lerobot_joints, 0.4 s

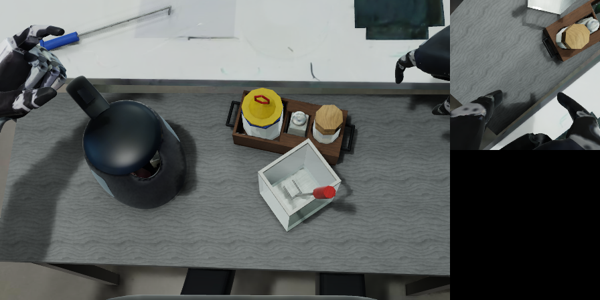R joints -49 -51 32 -3 -12 -4 52, 466 -202 130, -11 10 -99, 67 74 0, 58, tips -1 92 170, -5 167 181, -10 98 117, -31 99 119, -48 100 120. L joints -23 44 -5 4 -64 4 -30, 429 257 291, -21 -89 40, 96 -11 25, 61, tips -8 101 160, -6 183 166, 8 110 110, 33 113 109, 41 115 111. Camera 148 -3 849, 31 9 -95, 5 -100 -8
{"right_j1.pos": -48.6, "right_j2.pos": -51.3, "right_j3.pos": 31.8, "right_j4.pos": -3.4, "right_j5.pos": -12.5, "right_j6.pos": -4.1, "right_j7.pos": 52.3, "right_grip.pos": 65, "right_thumb_x.pos": -0.7, "right_thumb_y.pos": 91.6, "right_thumb_z.pos": 169.5, "right_index_x.pos": -4.6, "right_index_y.pos": 167.0, "right_index_z.pos": 181.1, "right_middle_x.pos": -9.7, "right_middle_y.pos": 97.9, "right_middle_z.pos": 117.1, "right_ring_x.pos": -30.7, "right_ring_y.pos": 99.1, "right_ring_z.pos": 119.0, "right_little_x.pos": -47.8, "right_little_y.pos": 100.4, "right_little_z.pos": 120.4, "left_j1.pos": -23.1, "left_j2.pos": 43.9, "left_j3.pos": -4.8, "left_j4.pos": 3.6, "left_j5.pos": -63.5, "left_j6.pos": 3.5, "left_j7.pos": -30.2, "left_grip.pos": 69, "left_thumb_x.pos": -8.2, "left_thumb_y.pos": 101.5, "left_thumb_z.pos": 159.8, "left_index_x.pos": -6.3, "left_index_y.pos": 182.8, "left_index_z.pos": 166.1, "left_middle_x.pos": 7.8, "left_middle_y.pos": 109.7, "left_middle_z.pos": 109.9, "left_ring_x.pos": 32.6, "left_ring_y.pos": 112.7, "left_ring_z.pos": 109.3, "left_little_x.pos": 41.3, "left_little_y.pos": 114.6, "left_little_z.pos": 111.1}

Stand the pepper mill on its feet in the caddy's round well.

{"right_j1.pos": -49.4, "right_j2.pos": -54.2, "right_j3.pos": 32.7, "right_j4.pos": -2.9, "right_j5.pos": -10.5, "right_j6.pos": -5.2, "right_j7.pos": 51.5, "right_grip.pos": 72, "right_thumb_x.pos": -0.7, "right_thumb_y.pos": 92.2, "right_thumb_z.pos": 169.3, "right_index_x.pos": -4.6, "right_index_y.pos": 166.7, "right_index_z.pos": 181.1, "right_middle_x.pos": -9.7, "right_middle_y.pos": 97.9, "right_middle_z.pos": 117.1, "right_ring_x.pos": -30.7, "right_ring_y.pos": 99.1, "right_ring_z.pos": 119.0, "right_little_x.pos": -47.8, "right_little_y.pos": 100.5, "right_little_z.pos": 120.4, "left_j1.pos": -23.1, "left_j2.pos": 43.9, "left_j3.pos": -4.8, "left_j4.pos": 3.6, "left_j5.pos": -63.5, "left_j6.pos": 3.5, "left_j7.pos": -30.2, "left_grip.pos": 74, "left_thumb_x.pos": -8.1, "left_thumb_y.pos": 101.6, "left_thumb_z.pos": 159.8, "left_index_x.pos": -6.3, "left_index_y.pos": 182.3, "left_index_z.pos": 166.2, "left_middle_x.pos": 7.8, "left_middle_y.pos": 109.7, "left_middle_z.pos": 109.8, "left_ring_x.pos": 32.6, "left_ring_y.pos": 112.7, "left_ring_z.pos": 109.3, "left_little_x.pos": 41.3, "left_little_y.pos": 114.6, "left_little_z.pos": 111.1}
